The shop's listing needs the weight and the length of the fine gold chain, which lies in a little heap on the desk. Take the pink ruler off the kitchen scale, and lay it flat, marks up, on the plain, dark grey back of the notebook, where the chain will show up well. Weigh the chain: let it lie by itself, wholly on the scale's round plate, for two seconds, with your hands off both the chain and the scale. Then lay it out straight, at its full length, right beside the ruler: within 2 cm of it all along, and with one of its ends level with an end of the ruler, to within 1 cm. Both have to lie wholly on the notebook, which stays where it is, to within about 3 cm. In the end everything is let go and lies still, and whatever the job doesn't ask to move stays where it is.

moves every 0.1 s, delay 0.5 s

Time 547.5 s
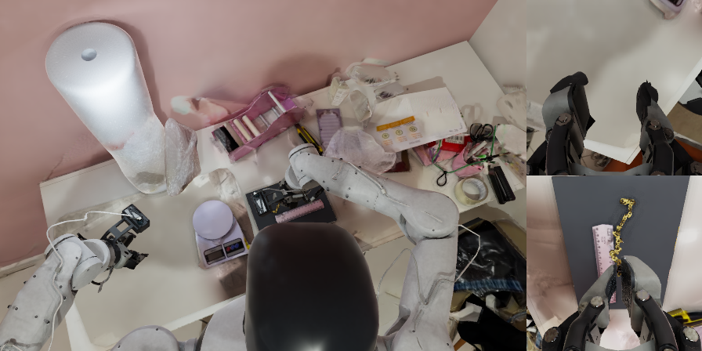C569 R521800340476597491463499593004e596715302 L420773299524593529576500435045e386689209

R524521510e502500499
R527520510
R523515508
R519510507
R517507507e500493502
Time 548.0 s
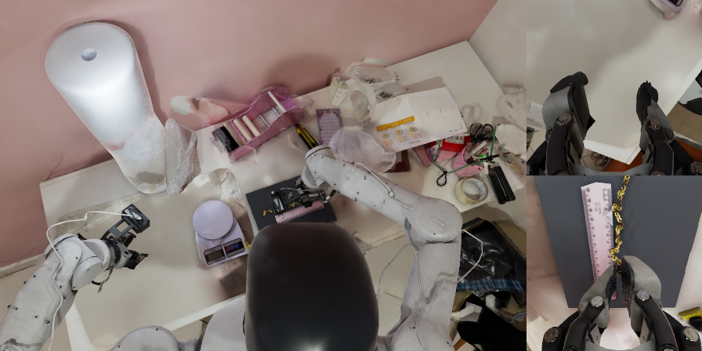C569 R532811344475596490464500593004e600720300 L420773299524593529576500435045e386689209

R513504506e498489503
R513503506
R505501504
R503500503
R504500503e495488504
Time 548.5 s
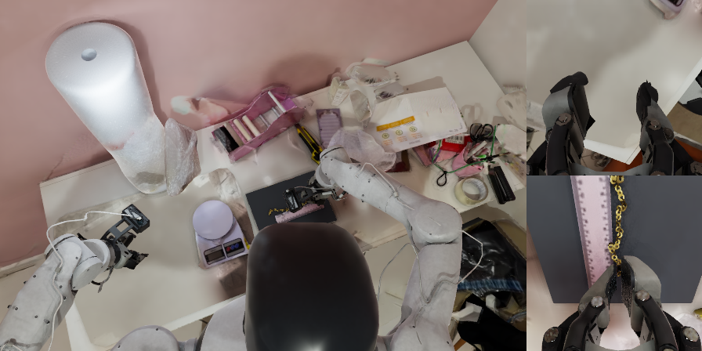C569 R543819348475596490464500593004e601721300 L420773299524593529576500435045e386689209

R506500503e494485505
R509499505
R508499505
R504499503
R501499502e496492503
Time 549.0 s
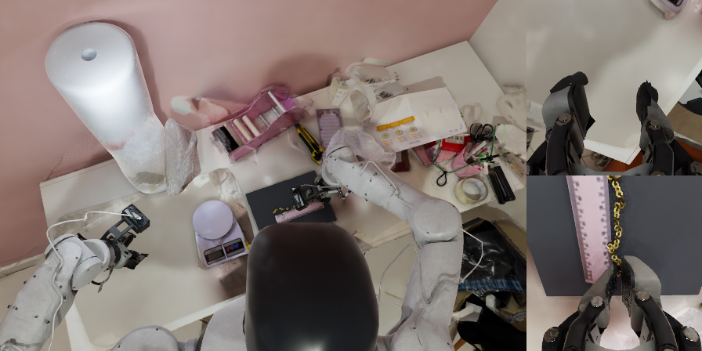C569 R547820350475596490465500593004e600719300 L420773299524593529576500435045e386689209

Re496492503
R500498502
R499498502
R499498501
R499498501
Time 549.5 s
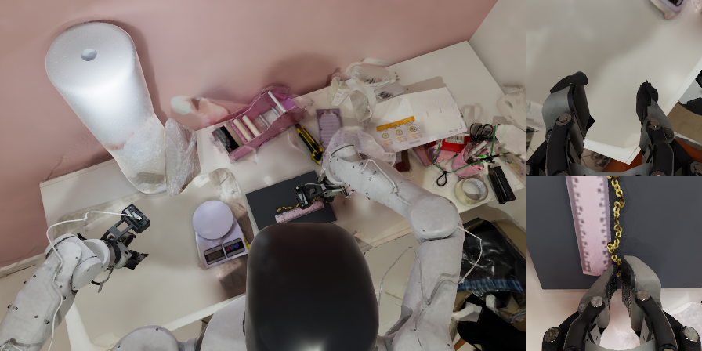C569 R550821351475596490464500593004e599716301 L420773299524593529576500435045e386689209

R499498501
hold
hold
hold
hold
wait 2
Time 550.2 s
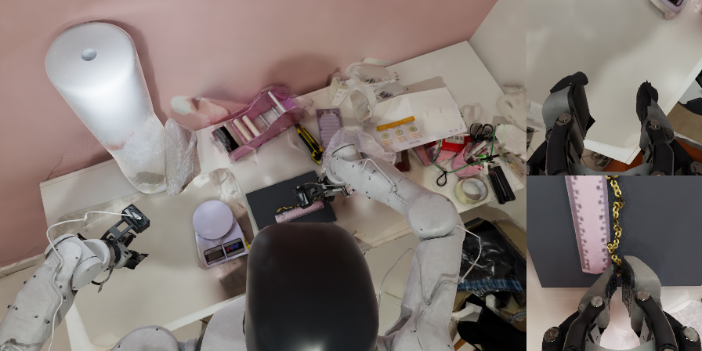C569 R550820352476597491464500593004e598714302 L420773299524593529576500435045e386689209

R500501501
R501501503
R502502504
R502502504e491493504
R501501502e492492504
R503500502
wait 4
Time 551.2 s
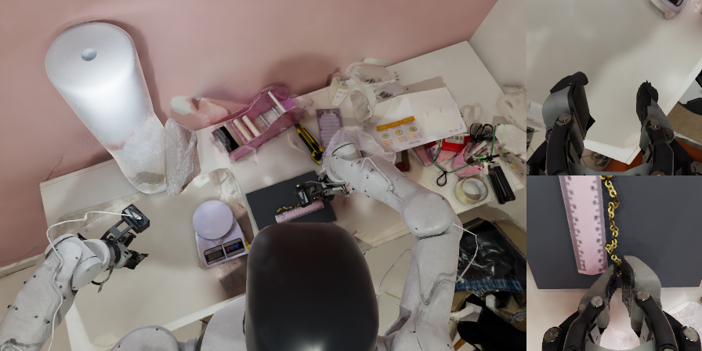C569 R550821353476597490464500593004e596713302 L420773299524593529576500435045e386689209

hold
R500500500500500500514
R500500500500500500512
R500500500500500500508
hold
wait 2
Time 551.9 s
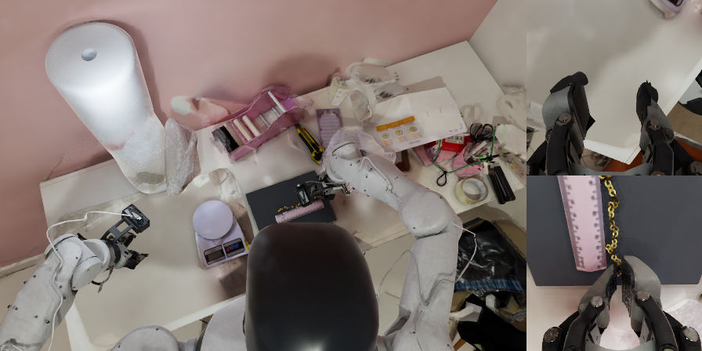C569 R550821353476597491464500593008e595712303 L420773299524593529576500435045e386689209

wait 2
R500485500
R500471500
R498456501
R495450500
R490447499500500503500e506461495
R487447498499500506500e504463493
R487451496499499506500
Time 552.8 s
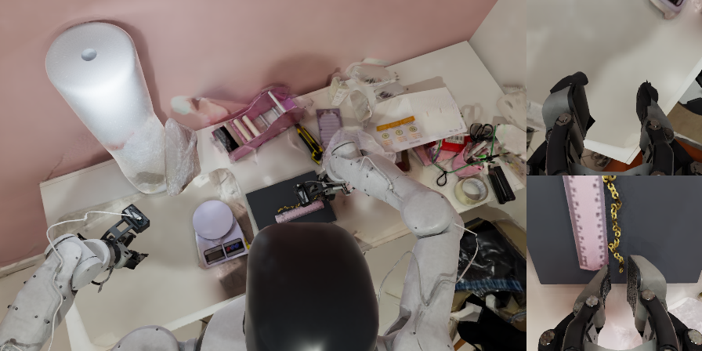C569 R550816353476597490464501593015e596708302 L420773299524593529576500435045e386689209

R484453495499499507500
R487462495498500506500
R491470497499500503500e484467495
R497485498
R501495500
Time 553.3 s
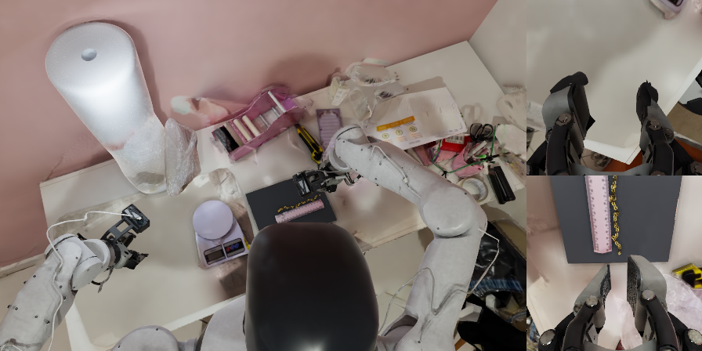C569 R544791351470595488464500593015e599693300 L420773299524593529576500435045e386689209

hold
hold
hold
R492513498500500498495
R483525497501500496495
